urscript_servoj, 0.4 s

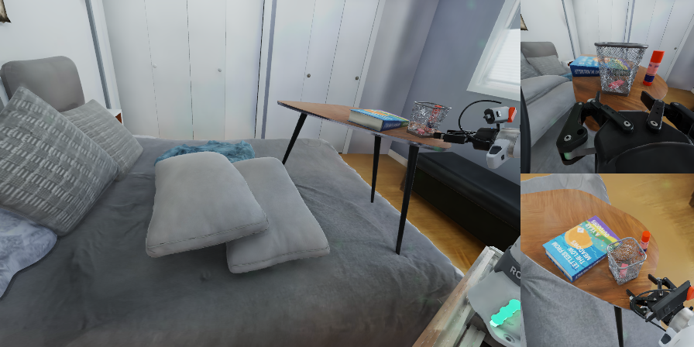R joints -45 11 -26 -139 109 109 32, 461 375 25, 13 97 -19, 99 -14 0, 88. Camera -651 74 271, 57 69 -45, 79 -60 8
servoj([-0.7876, 0.1972, -0.4590, -2.4232, 1.9086, 1.8952, 0.5562])
rq_move(0)

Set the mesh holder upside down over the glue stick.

servoj([-0.7677, 0.2270, -0.4262, -2.3903, 1.9588, 1.9191, 0.5529])
